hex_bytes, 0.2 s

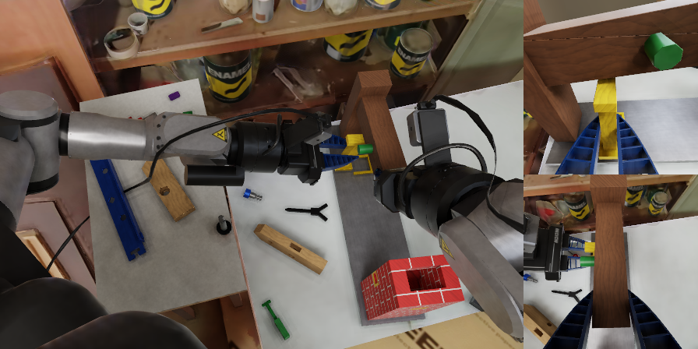R 207 608 270, -7 80 59, 99 1 11, 40. L 165 716 362, 95 31 10, 10 2 -99, 18. Camera 775, 0 91 41, 100 0 0

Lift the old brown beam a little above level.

800800800800800800FFF80B805829800800800FFF
